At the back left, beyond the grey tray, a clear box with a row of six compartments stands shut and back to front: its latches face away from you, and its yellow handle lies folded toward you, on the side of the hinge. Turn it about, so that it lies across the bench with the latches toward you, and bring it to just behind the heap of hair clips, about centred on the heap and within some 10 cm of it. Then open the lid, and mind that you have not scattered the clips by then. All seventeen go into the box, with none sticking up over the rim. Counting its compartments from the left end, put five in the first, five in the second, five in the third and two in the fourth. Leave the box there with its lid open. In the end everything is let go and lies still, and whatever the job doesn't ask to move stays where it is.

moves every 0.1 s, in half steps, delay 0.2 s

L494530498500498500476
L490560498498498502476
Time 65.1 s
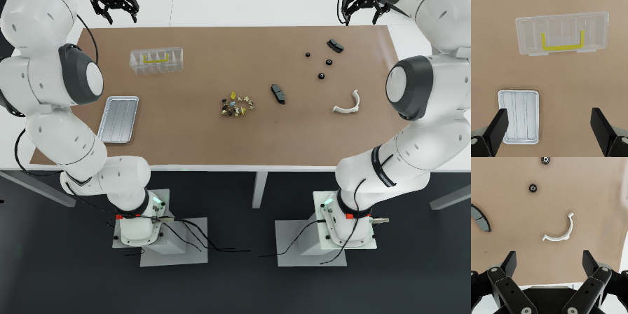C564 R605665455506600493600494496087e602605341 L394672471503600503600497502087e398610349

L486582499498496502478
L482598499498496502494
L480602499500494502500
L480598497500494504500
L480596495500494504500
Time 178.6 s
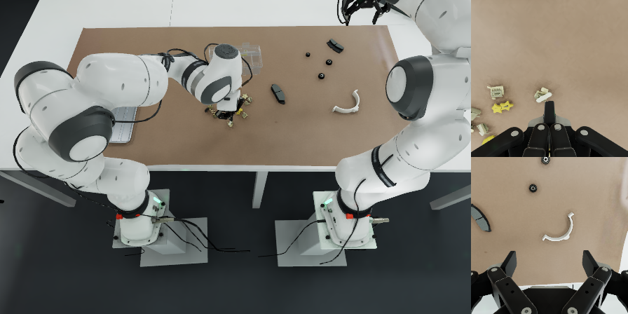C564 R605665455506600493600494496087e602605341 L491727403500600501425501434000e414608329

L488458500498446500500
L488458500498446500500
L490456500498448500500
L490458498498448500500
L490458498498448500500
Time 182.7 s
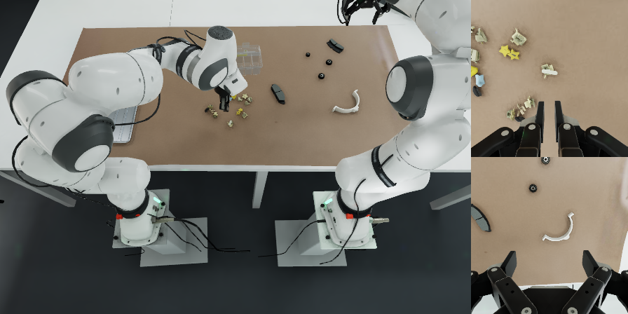C564 R605665455506600493600494496087e602605341 L487717408499600499486499401020e414608323

L475518533502550498507
L479522531502552498500
L479524531502552500500
L483526531502554500500
L485530531502554500500
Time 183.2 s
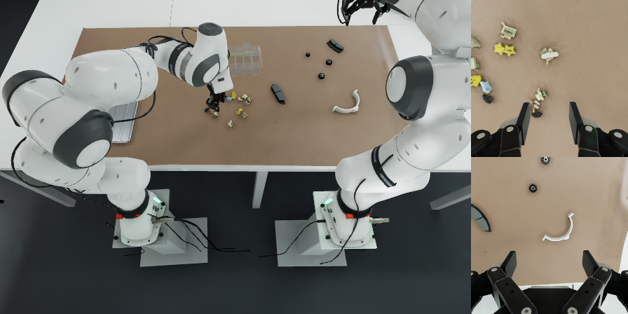C564 R605665455506600493600494496087e602605341 L480719412500600499455499410046e413608324

L489534528502554500500
L491540526502554500500
L495552526502542500500
L497558524502530500500
L499558522500518500500
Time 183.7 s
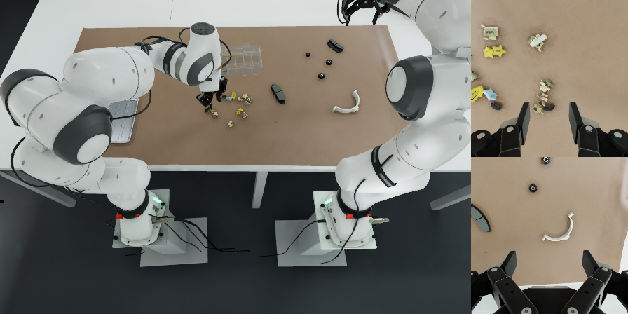C564 R605665455506600493600494496087e602605341 L475721416500600499429500430046e412607326

L505556516500512500500
L509550514500508500500
L511544514
L512540512
L512538512
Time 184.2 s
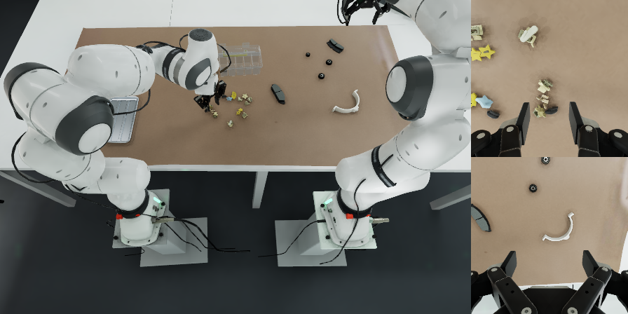C564 R605665455506600493600494496087e602605341 L473728418501600499423500436046e412607330

L510538512
L510540512
L510534510
L512530510
L512524510
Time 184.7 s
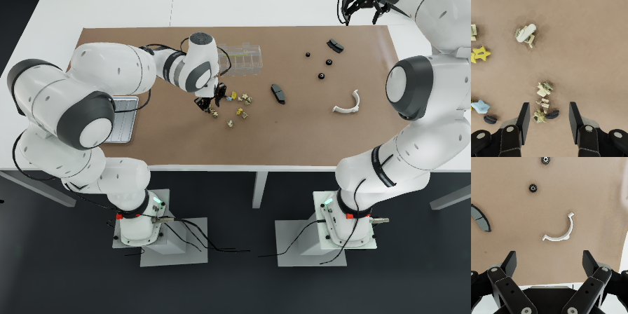C564 R605665455506600493600494496087e602605341 L473731418501600499422500437046e412608333

L512520512
L512520512
L512520512
L512520512
L512520510
L512520510
L512518508
L512516506
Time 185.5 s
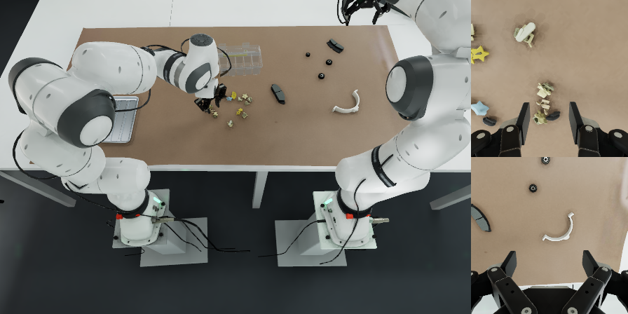C564 R605665455506600493600494496087e602605341 L473732418500600500421500438046e412608334

L510512506
L510510506
L510510506
L510510506
L510510506
L510510506
L510508504
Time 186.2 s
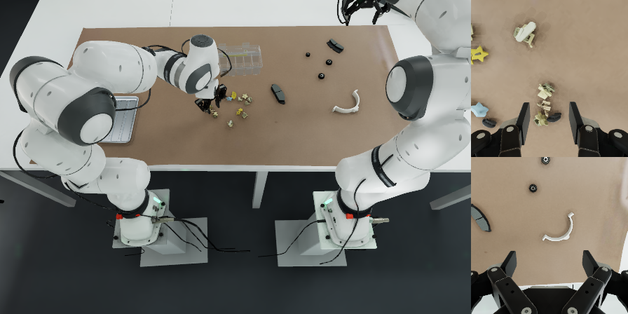C564 R605665455506600493600494496087e602605341 L473733419500600500421500438046e412608335

L506504504
L504500506
L504498506
L504496506
L504496506
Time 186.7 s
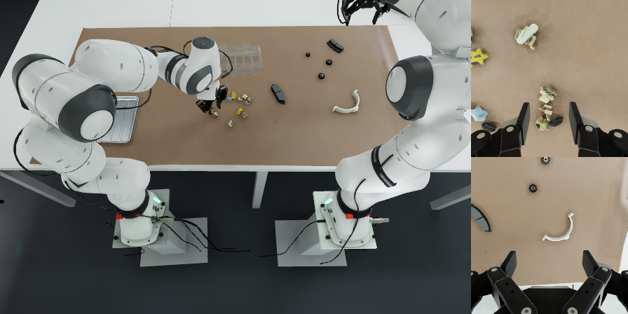C564 R605665455506600493600494496087e602605341 L474735419500600500422500438046e412608338

L504496504
L504498504
L504498504
L504498504
L504498504
L504498504
L502514504
L502530504
L502540502
L500534500
L500532498
L496526498
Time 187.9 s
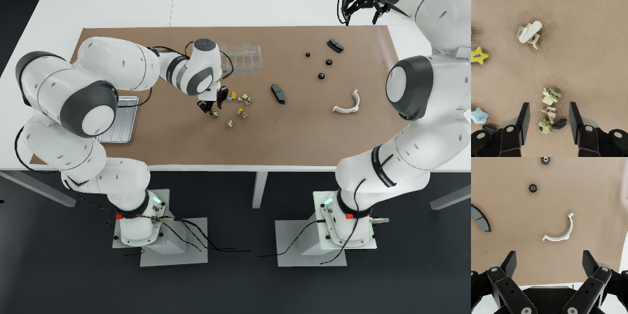C564 R605665455506600493600494496087e602605341 L474738419500600500422500438046e412608340

L496522498
L494520498
L492520498
L492522496
L492520496
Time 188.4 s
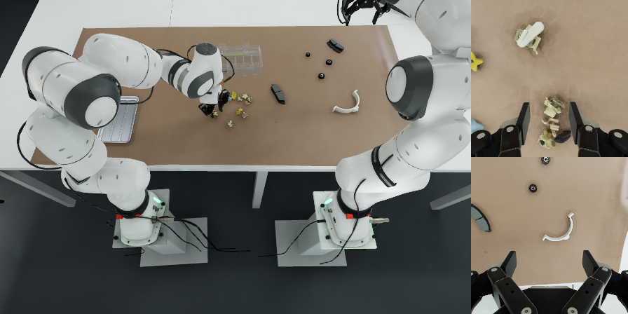C564 R605665455506600493600494496087e602605341 L475743420501600499421500438046e412609345

L492514496
L492508498
L492504498
L490500498
L492500498
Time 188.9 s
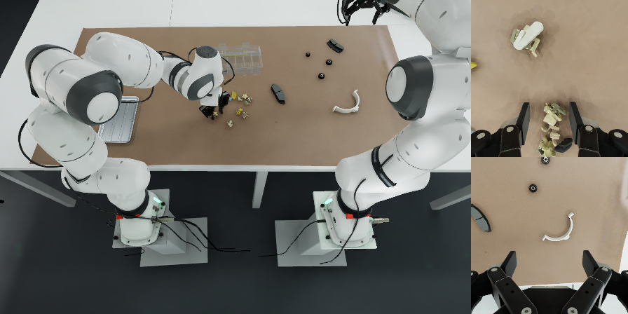C564 R605665455506600493600494496087e602605341 L475745419501600499421500438046e413610348

L492500498
L492500498
L492500498
L492500498
L490500498
L492500498
L492498500
L494496500
L494496500
L494496500502500502460
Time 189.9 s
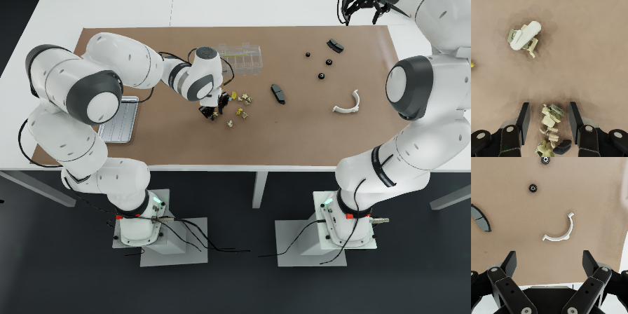C564 R605665455506600493600494496087e602605341 L475746419501600499422500438046e413610348

L494496500502500502460
L494496500502500502460
L494496498500500500471
L494496498500500500472
L494496498500500500472
